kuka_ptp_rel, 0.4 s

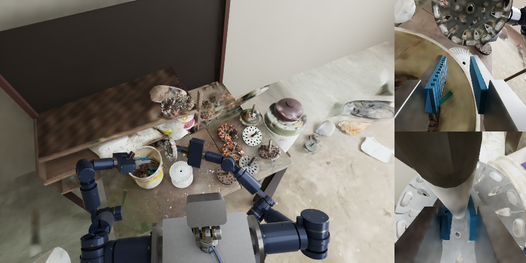R joints 136 -110 52 62 68 -30 -111, 526 113 236, 37 93 0, -42 17 -89, 11. L joints -121 -78 88 -116 -73 101 -1, 456 267 251, 26 -85 -46, -74 -48 47, 22. Camera -128 29 1314, 57 -4 -82, -9 -100 -2

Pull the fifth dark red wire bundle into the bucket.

R: GRIP(0.0)
L: PTP_REL {A1 -0.24, A2 -9.68, A3 4.88, A4 -3.20, A5 6.38, A6 -5.23, A7 -17.20}
L: GRIP(22.2)
